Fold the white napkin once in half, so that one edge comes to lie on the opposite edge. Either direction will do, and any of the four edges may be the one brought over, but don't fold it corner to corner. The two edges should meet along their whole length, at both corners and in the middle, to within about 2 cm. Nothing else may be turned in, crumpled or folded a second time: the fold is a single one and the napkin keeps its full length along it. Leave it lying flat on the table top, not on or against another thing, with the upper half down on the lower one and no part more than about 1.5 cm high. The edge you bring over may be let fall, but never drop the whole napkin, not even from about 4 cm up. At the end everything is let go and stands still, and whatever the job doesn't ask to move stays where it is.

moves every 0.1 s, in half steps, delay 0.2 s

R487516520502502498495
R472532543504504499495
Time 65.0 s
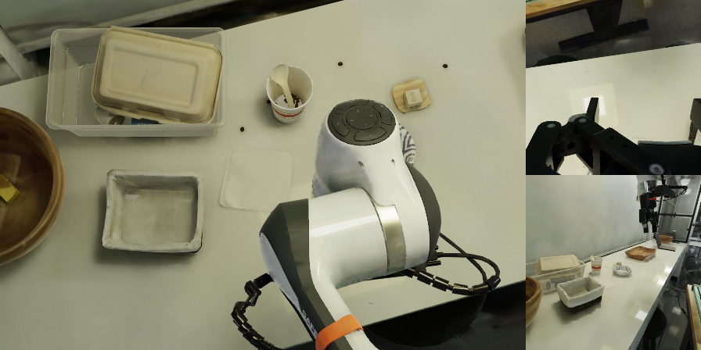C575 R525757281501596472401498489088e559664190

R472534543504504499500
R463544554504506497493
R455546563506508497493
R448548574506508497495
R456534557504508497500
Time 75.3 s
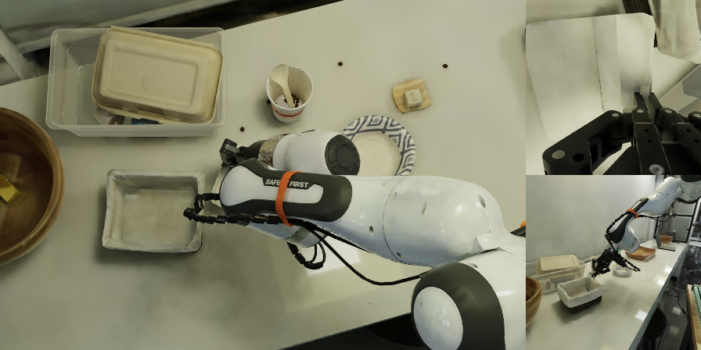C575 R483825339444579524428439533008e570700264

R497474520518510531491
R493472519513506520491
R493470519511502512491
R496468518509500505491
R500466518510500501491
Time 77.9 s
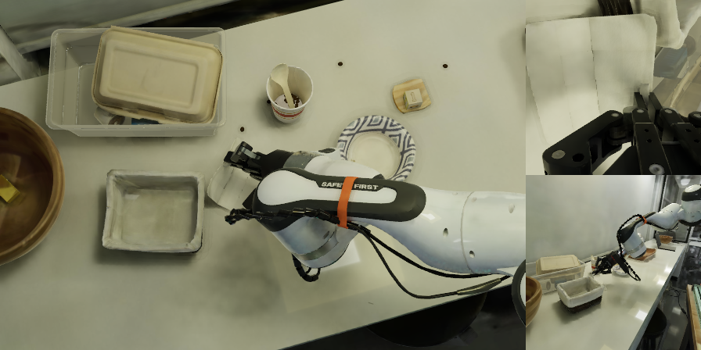C575 R484822341432564536444423530008e594719266

R499500496
R499500496
R499500496
R499500496
hold
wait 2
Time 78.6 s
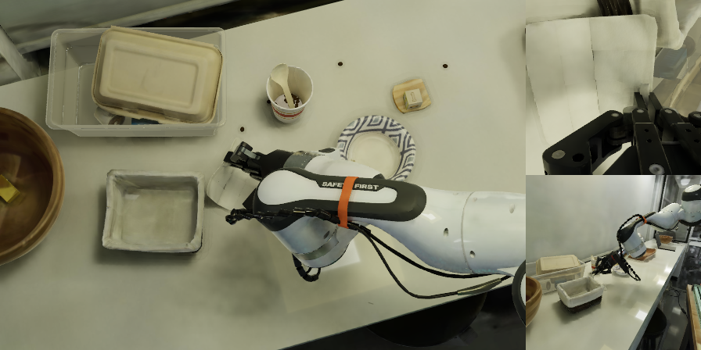C575 R483822341432564536444423530008e594719265

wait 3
R513500494
R524500489
R535506480
R542510475
R544516472
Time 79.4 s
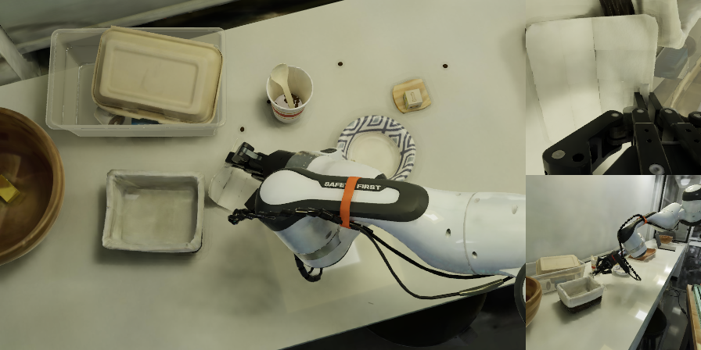C575 R485822340432564536443423530008e595719264

R542520469
R542524469
R540528469
R538534471
R536536473
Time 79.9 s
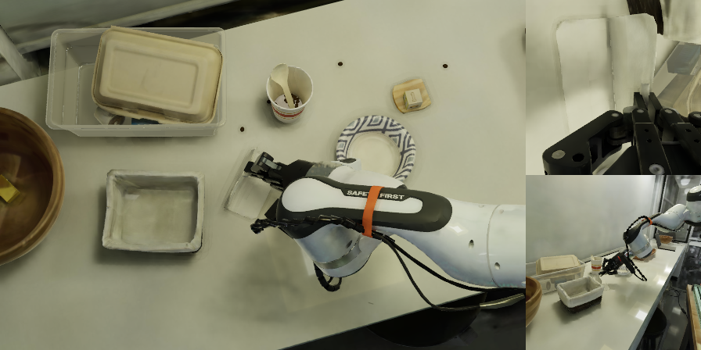C575 R495825336433565535442424530008e602719260

R536536475
R534534474
R533530476
R531528476
R529524480
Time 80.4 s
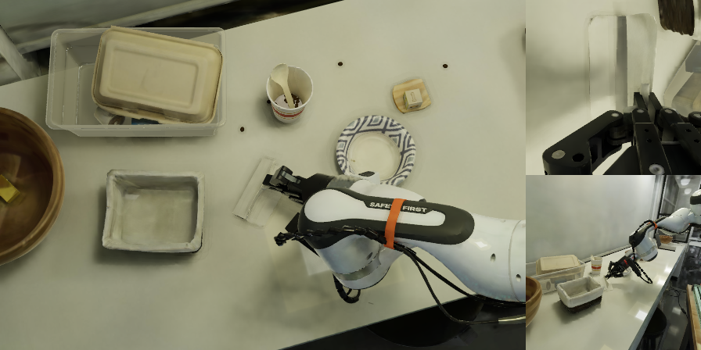C575 R503830331433566535442424531008e608722256

R527524481
R520520485
R514518486
R508516489
R503514492
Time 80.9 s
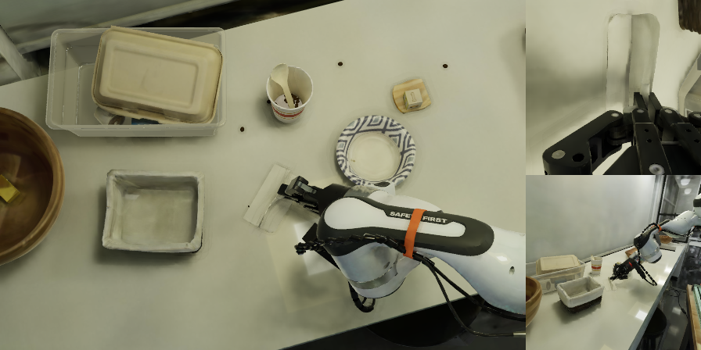C575 R509834328433565535442424531008e613724252

R499512494502500502514
R496510497502500502514
R494508499502500502514
R494506499502500502505
R494506499
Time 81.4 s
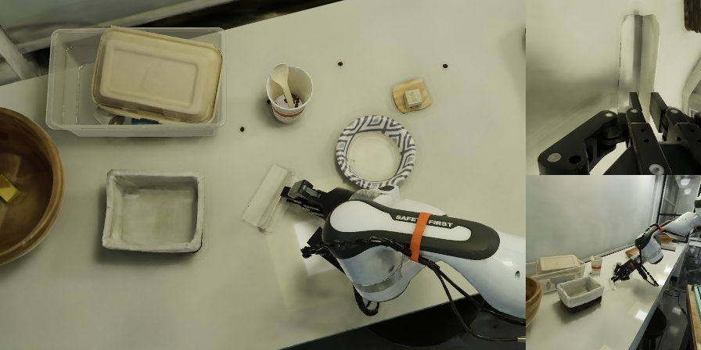C575 R510834327433565535442424531023e615725251

R494506499
R494506499
R494506499
R494506499
R496506501
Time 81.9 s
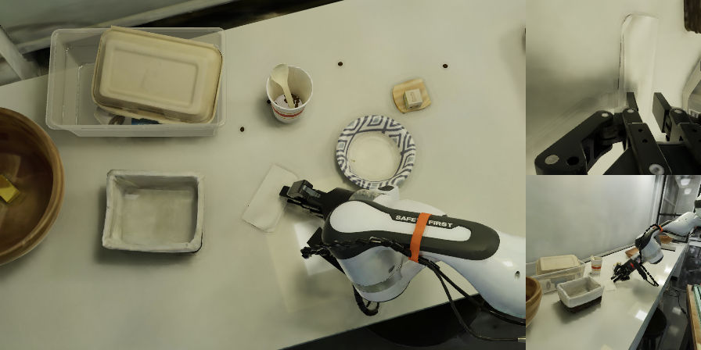C575 R510834326432565535442424530023e615725251

R499504504
R510494501
R521482497
R529462494
R532442488501502496500
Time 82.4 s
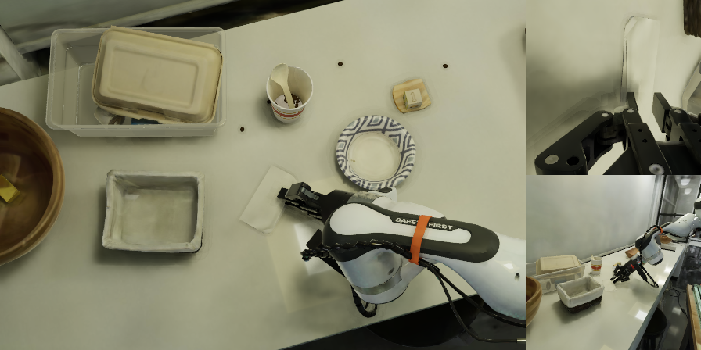C575 R510835326432564535443423530023e616725249

R528414486497500492517
R527396481494498487517
R523390481488500482527
R521392479487500478517
R517414476487500478519
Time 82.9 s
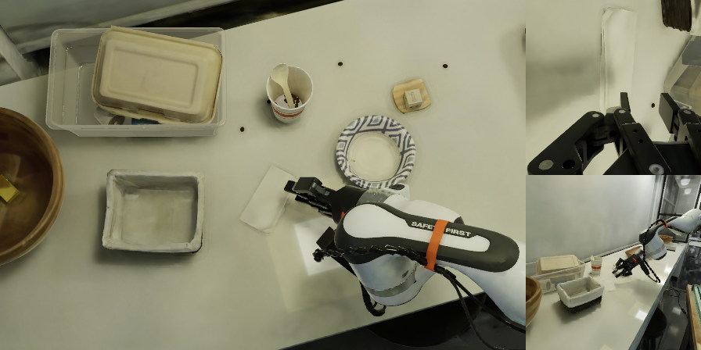C575 R513821327431563537444422529042e616716243

R515434476487500478510
R515464480488502482508
R514484484490504487500
R512496489491504491500
R507498493493504495500
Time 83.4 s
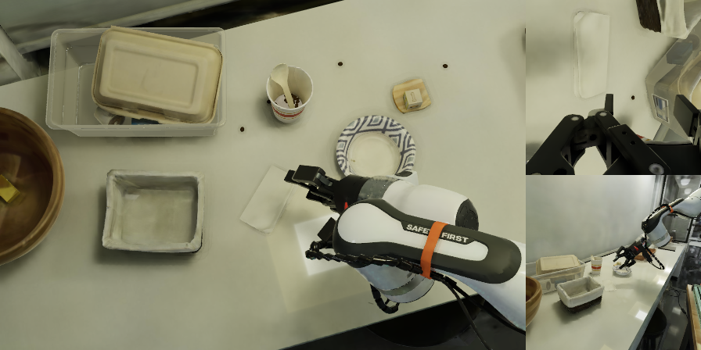C575 R515809325436569533437428530061e609697237

R504496497494504497500
R503496496494504497500
R503496496494504497500
R502496498494504497500
R502494498494504497500
R502494498494504497500
R502494498494504497500
R502494500494504497500
R504494501496504497500
R502494500496504497500
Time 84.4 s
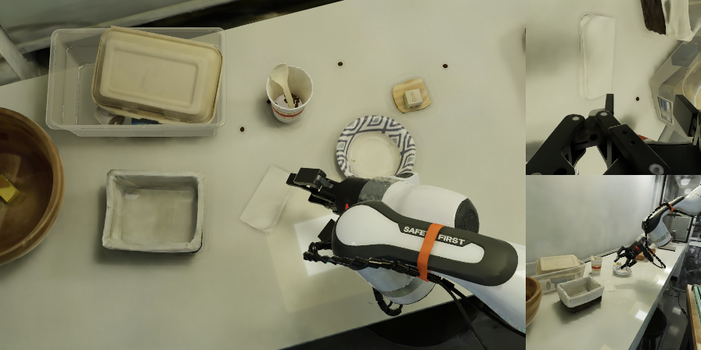C575 R515809324437571532437429532061e607695236

R502494500
R502494500
R500494500
R500494500
R500494500
R500494500
R500494500
R502494500
hold
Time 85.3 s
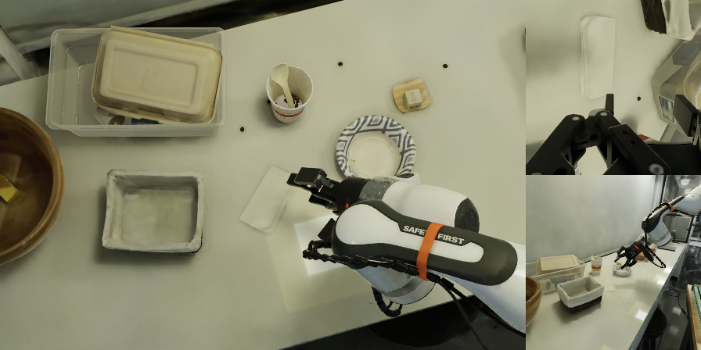C575 R515809324437571532437429533061e607694236

hold
hold
hold
hold
hold
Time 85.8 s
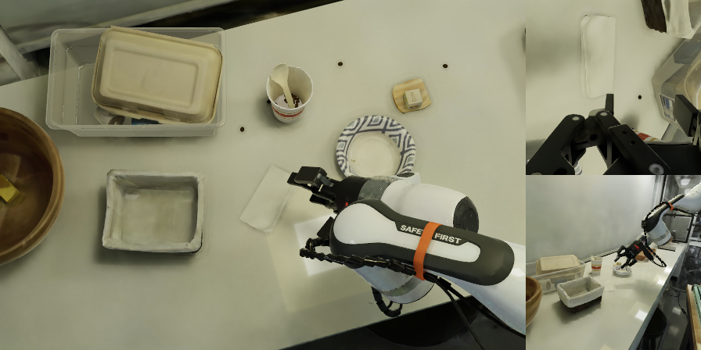C575 R516809324438572532437430534061e605692236

done
